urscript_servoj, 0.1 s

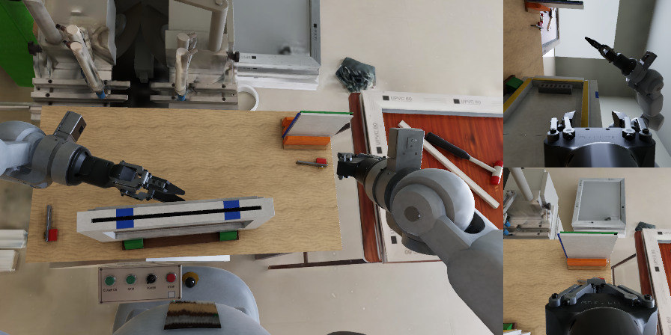R joints 126 47 -152 136 159 -32 29, 376 -282 375, 51 3 -86, 5 -100 -1, 0. L joints -62 -48 143 -112 -138 33 75, 278 29 391, -26 -97 2, 6 1 100, 59. Camera 142 9 1068, 27 -15 -95, 0 -99 16
servoj([2.1954, 0.8163, -2.6582, 2.3773, 2.7826, -0.5542, 0.5005]) # right
rq_move(255) # right
servoj([-1.0764, -0.8352, 2.5001, -1.9551, -2.4117, 0.5775, 1.3160]) # left
rq_move(106) # left

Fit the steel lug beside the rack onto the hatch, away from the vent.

servoj([-1.0747, -0.8295, 2.5028, -1.9305, -2.3939, 0.5928, 1.3364]) # left
rq_move(104) # left
